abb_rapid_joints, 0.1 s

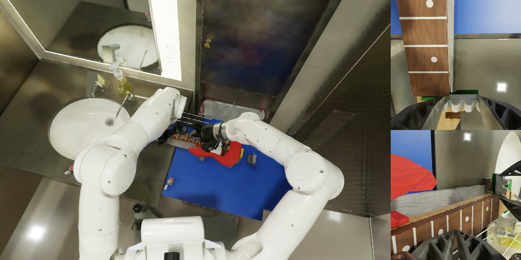R joints -143 58 113 -94 4 -34 -8, 492 -42 104, 20 72 -66, 18 64 75, 0. L joints -42 -98 66 -71 -73 15 -65, 493 74 107, 5 16 -99, -96 27 0, 34. Camera 40 -39 1083, 44 -2 -90, -2 -100 1
T_ROB_R: MoveAbsJ [-142.6,57.6,113.0,-93.6,4.1,-34.1,-8.5], vmax, fine, tool0;
T_ROB_R: g_MoveTo 0.0;
T_ROB_L: MoveAbsJ [-42.3,-97.5,66.3,-70.6,-72.9,15.2,-64.7], vmax, fine, tool0;
T_ROB_L: g_MoveTo 34.3;

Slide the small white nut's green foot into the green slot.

T_ROB_R: MoveAbsJ [-142.4,57.7,112.8,-93.7,4.2,-34.0,-8.1], vmax, fine, tool0;
T_ROB_L: MoveAbsJ [-42.6,-97.3,66.1,-70.7,-72.9,14.7,-64.9], vmax, fine, tool0;
T_ROB_L: g_MoveTo 0.0;
